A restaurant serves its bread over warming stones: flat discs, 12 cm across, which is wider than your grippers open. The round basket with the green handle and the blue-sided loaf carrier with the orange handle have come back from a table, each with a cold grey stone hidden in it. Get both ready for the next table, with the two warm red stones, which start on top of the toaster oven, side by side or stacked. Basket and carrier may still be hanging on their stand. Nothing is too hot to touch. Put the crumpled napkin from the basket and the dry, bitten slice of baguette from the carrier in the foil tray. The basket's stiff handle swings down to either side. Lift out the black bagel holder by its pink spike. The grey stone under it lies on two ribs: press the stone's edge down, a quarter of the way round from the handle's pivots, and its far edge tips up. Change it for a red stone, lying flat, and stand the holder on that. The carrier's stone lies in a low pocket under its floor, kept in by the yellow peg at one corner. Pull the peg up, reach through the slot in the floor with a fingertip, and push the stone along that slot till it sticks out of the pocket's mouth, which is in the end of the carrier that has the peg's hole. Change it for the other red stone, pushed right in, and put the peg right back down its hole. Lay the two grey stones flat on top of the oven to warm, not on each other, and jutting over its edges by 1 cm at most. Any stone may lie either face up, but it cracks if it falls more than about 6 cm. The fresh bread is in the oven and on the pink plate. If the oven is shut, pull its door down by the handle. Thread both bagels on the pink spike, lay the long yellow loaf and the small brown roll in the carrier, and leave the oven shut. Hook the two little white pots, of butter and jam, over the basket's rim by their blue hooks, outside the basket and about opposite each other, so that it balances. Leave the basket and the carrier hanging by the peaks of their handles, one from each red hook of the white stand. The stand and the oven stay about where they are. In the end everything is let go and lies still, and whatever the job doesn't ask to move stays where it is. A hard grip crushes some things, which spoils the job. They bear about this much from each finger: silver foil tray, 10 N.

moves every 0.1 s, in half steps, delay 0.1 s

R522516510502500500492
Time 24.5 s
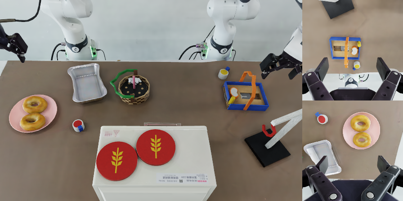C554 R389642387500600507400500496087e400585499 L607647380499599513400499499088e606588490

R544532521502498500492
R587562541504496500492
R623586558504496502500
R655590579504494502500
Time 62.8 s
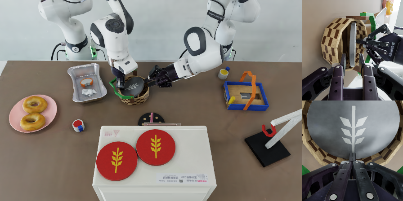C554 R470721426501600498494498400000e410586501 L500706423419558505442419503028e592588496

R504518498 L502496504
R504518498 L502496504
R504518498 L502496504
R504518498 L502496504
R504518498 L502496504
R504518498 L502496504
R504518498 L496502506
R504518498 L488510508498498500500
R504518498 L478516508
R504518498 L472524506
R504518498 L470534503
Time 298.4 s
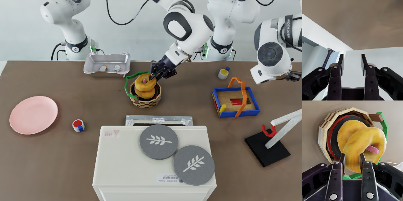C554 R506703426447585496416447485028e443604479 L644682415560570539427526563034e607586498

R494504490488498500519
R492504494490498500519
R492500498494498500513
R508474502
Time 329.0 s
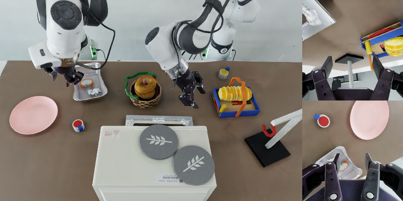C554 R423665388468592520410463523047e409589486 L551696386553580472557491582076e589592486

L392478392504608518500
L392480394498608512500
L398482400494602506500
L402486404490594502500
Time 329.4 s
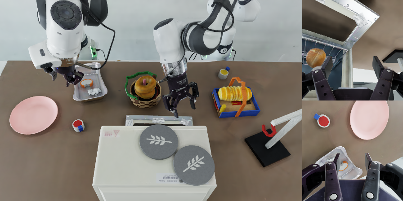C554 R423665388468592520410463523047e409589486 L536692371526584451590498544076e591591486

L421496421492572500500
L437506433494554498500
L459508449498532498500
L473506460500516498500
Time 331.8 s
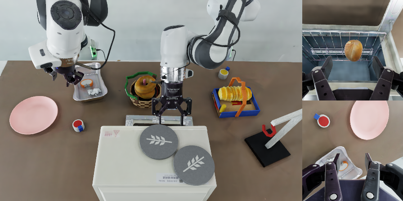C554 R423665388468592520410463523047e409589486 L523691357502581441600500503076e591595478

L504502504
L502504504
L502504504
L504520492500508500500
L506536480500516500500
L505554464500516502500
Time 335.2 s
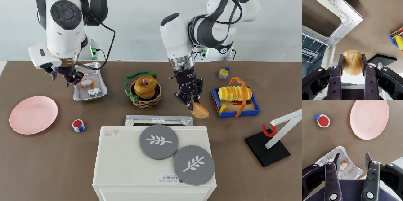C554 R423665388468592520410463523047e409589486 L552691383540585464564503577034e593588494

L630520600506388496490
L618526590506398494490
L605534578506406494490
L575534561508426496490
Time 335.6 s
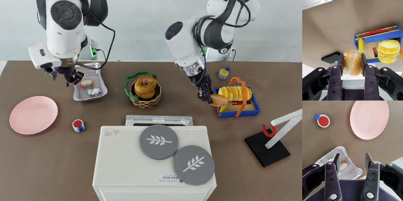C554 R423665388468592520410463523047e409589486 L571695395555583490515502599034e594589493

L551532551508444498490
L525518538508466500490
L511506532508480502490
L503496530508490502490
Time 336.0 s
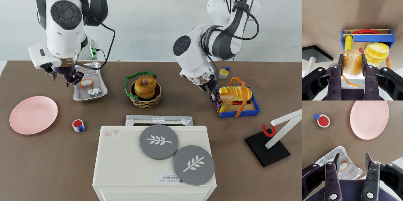C554 R423665388468592520410463523047e409589486 L577700397557582502494502600034e594590489

L502490528508492502490
L502490528508494502490
L502490528508494502490
L502492524506496502490
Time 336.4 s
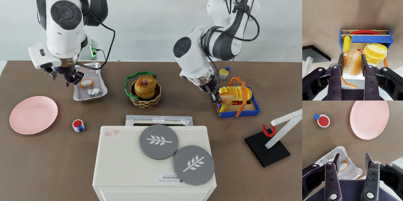C554 R423665388468592520410463523047e409589486 L577700399556582505491500600034e594590488

L504492518
L504492512
L504492508
L504492506
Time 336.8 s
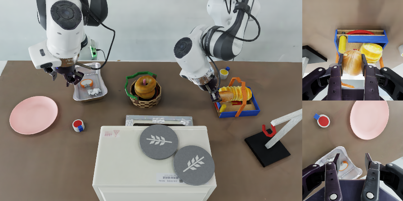C554 R423665388468592520410463523047e409589486 L577700400556583507489499599034e594590488

L504494504
L504498504
L504502504
L502504504
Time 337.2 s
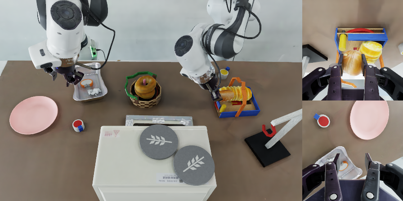C554 R423665388468592520410463523047e409589486 L577698400556583507490499599034e594590489

L502506504
L500504502
hold
hold
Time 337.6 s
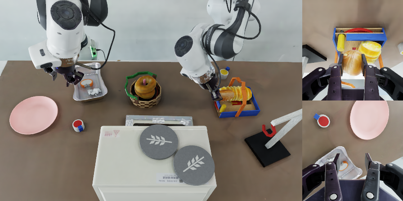C554 R423665388468592520410463523047e409589486 L578699401556582507490498599034e594590489

hold
hold
hold
hold
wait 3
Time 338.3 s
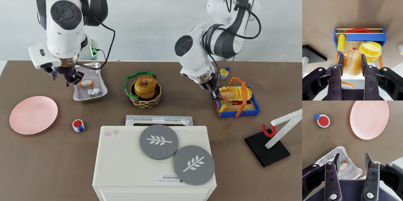C554 R423665388468592520410463523047e409589486 L577699401556583507490498599034e594589490

hold
L520504500500502496490
L542510501500504494490
L562518499500506492490
L576522495500506492490
L576526489500506492490
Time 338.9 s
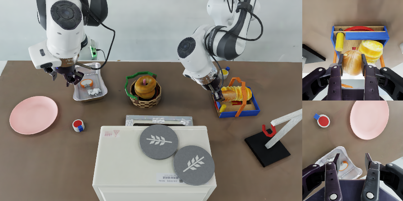C554 R423665388468592520410463523047e409589486 L583702402557582507490498599034e595589490

L572528487500506494490
L556530483500506494490
L542532481498506496490
R526510502494498498460 L526532478498506496490
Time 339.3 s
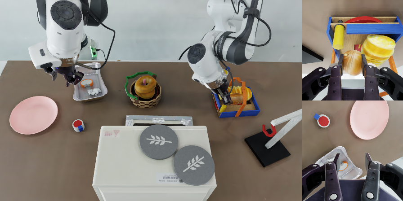C554 R423665388468592520410463523047e409589486 L591706401557581508490498599034e596589490

R552522503488496496460 L516532474500506496490
R604544506474490494460 L510526476500504494490
R644564512464488493470 L506520478500504494490
R670578525456484491484 L504516478500504494490
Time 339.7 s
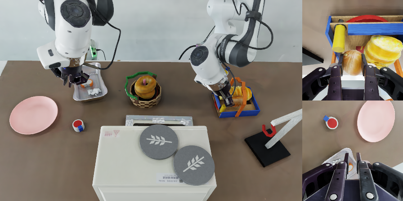C554 R432667386469594514408467522010e410589487 L593709401557582506491498600034e597589489

R673578535452482493494 L504512478
R663572537450482493500 L504510480500502496514
R655568535448482493500 L504510480500502496514
R652566531448482493500 L502510482500502496514
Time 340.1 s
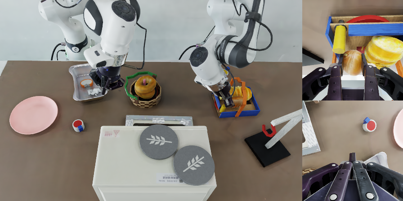C554 R462680387474596491405476520000e414589489 L594709400558581506492498600036e597590488

R652566527448482493500 L498508484500500498510
R658570523450480491500 L484486486
R666576519450480491500 L470462489
R672580515452480489500 L456428493
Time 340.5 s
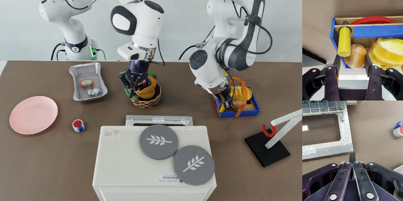C554 R487690391479591465403484516000e419589490 L594710398559581505493498600048e596590486

R678584515454480489500 L446402501
R684582513456480489500 L460380511498486502500
R690576509456480487500 L478368522494476506500
R684568505458480487500 L517356532488458512500
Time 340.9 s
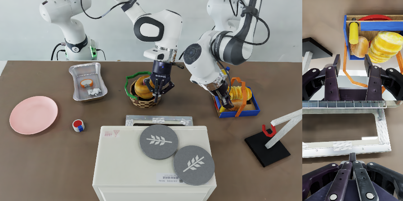C554 R512702393487580442401490510000e430595484 L588699394560580505491501600048e596590488

R672562503462480487500 L547348539482444514500
R634548498470486491500 L585364545478432518500
R600532494476490494500 L609384550476426518500
R562512493484494494500 L633426554478424518500
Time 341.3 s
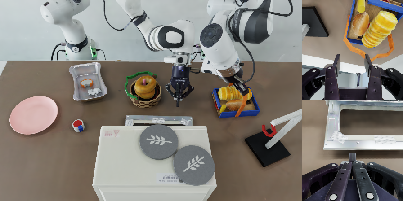C554 R535712395495570428400496502000e443605478 L596679395554583512465510593048e598587495

R534498493488494494500 L643458560480424516500
R516490494492496496500 L633478560482430514500
R508488498494496496500 L619486562486434512500
R508490502494496496500 L579490553488450512500
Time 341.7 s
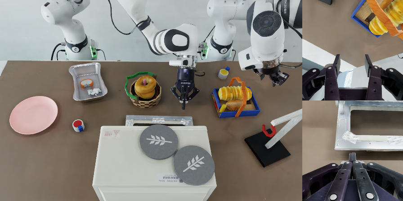C554 R540714394496567426400497502000e448608477 L620671399544587521433517572048e603586501

R508492506496496498500 L549490547490462510500
R508494508 L513492538492478508500
R504496508 L491492532494488508500
R502496504 L479494530496494508500
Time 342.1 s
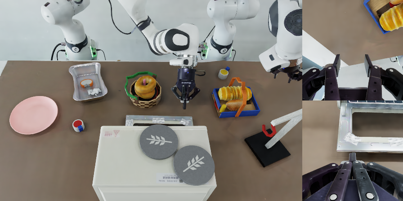C554 R541713394498565424400497501000e448608477 L632670402538589525420519558048e605585503

R498498502 L477494530498496508500
R496498502 L479496530498498508500
R496498502 L479494530498498508500
R496498502 L484494528498498506500
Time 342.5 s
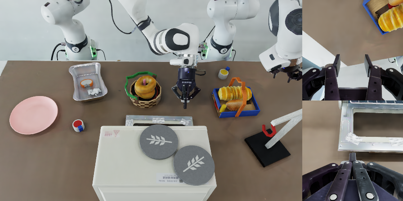C554 R542713394498565424400497500000e448608478 L631670402537590525420518557048e605585503

R496498502 L490494522
R496498502 L496496514
R496498502 L498500506
R494498502
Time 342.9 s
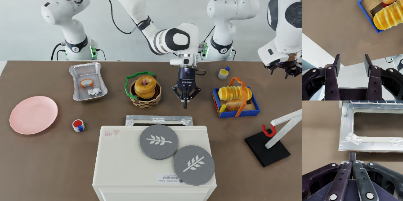C554 R542713394498565424400498500000e448608478 L629669406535591524419517556048e605585507

R494500502 L502504494
R494500502 L502504492
L502504492
L500504492
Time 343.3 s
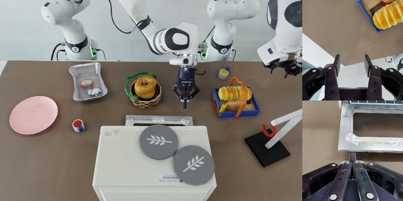C554 R541713394498565424400498500000e447608478 L629669406535591524419517556048e605585508

L500504492
L500504492
L500504492
L500502492
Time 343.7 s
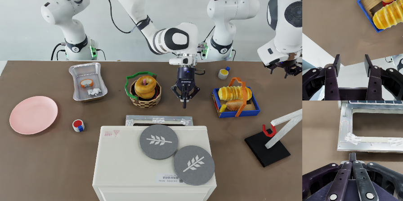C554 R541713394498565424400498500000e447608478 L629669406535591524419516556048e605585508

L500500494
L500498494
L500496494
L502496496
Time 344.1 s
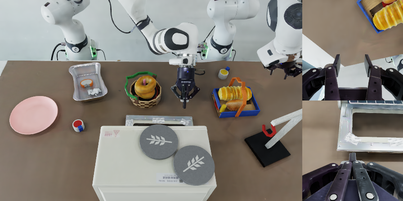C554 R541713394498565424400498500000e447608478 L629670406535591524419516556048e605585507

L502496496
hold
hold
hold
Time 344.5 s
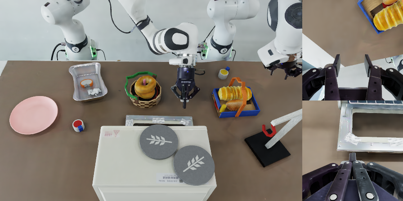C554 R541713394498565424400498500000e447608478 L629669405535591524419517556048e605585507

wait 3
R502518498
R502534498
R504552494
R506566488
R509564470
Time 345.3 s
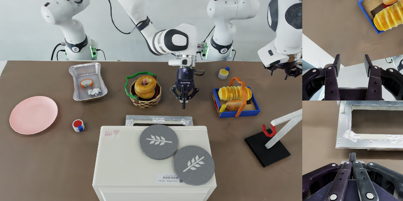C554 R540715395498566425400498500000e448609477 L629669405535591524419516556048e605585507

R509556452
R513536442
R519520436
R523512450
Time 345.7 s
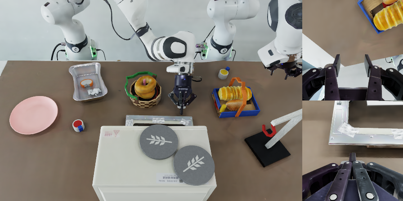C554 R538722391498567425400497501000e449612475 L629669405535591524419516556048e605585507

R523508466
R522510478
R520510482496496502500
R520492478496496502500
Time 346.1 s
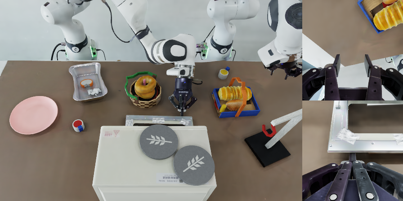C554 R539722388498567425400499502000e450613473 L629669405535591524419516556048e605585507

R520476474
R519452466
R517430458
R511410452
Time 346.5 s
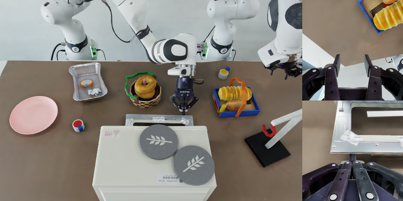C554 R541719386499565424400499500000e449612473 L629669405535591524419516556048e605585507

R503398452
R497394450
R495396450
R495406444
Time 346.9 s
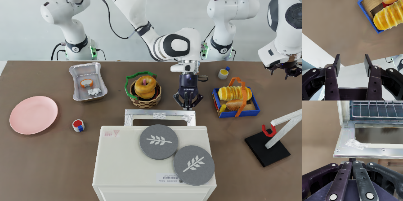C554 R542704378500564423400499499000e447610473 L629669405535591524419516556048e605585507

R495416438
R495430430
R497438424
R499454430
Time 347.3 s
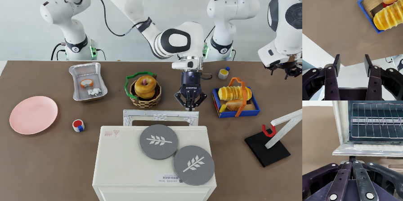C554 R541693370500564423400499499000e444609472 L629669405535591524419516556048e605585507

R503472438
R509494460506502502500
R512510480506502502500
R514516494506502502500
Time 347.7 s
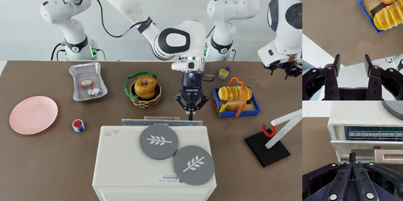C554 R540686361500563422400499499000e444610470 L629669405535591524419516556048e605585507

R514514500506502502500
R510510500506502502500
R508508500506502502500
R506508498
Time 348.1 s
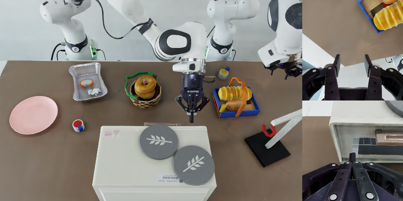C554 R541688361500564423400499499000e444612469 L629669405535591524419516556048e605585507

R504506498
R502506498
hold
hold
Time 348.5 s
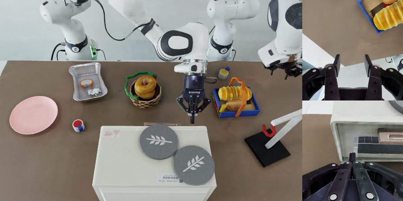C554 R542689360499565424400498500000e445613468 L629669405535591524419516556048e605585507

hold
R498496502
R498496502
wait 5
R498480522
R497462544
R489438570 L480500520500506498460
R476420594502498502500 L459500537502512498460
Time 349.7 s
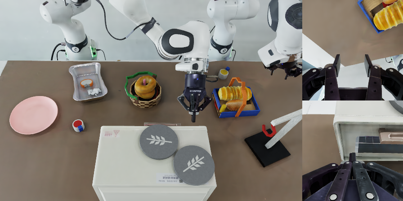C554 R544685363499566424400499500000e444610470 L629669405535591524419516556047e604585508

R430424593512496502500 L421500575506522496460
R389432586520494504500 L390500610506532496468
R337442571528492506500 L368498636506538494484
R303448561532490505500 L357498650506542496493
